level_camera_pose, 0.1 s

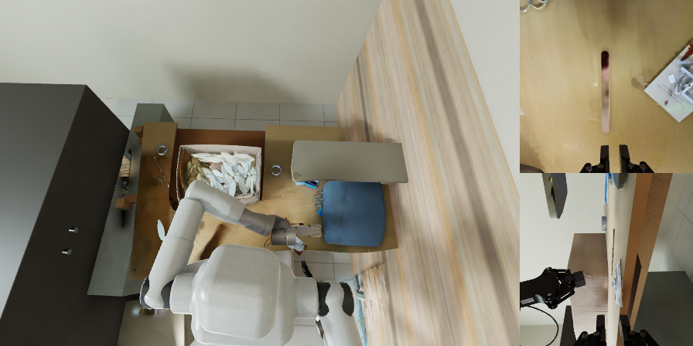R 181 1187 31, -31 1 95, -1 100 -1, 15. L 99 1136 184, 10 97 24, 0 24 -97, 10. Camera 1204, -1 93 37, 100 1 0
R545797258469501595499600499015 L525784296510597524500524403010

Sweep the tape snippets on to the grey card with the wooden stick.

R546796258469501595500600499015 L525782296510597523500523403010
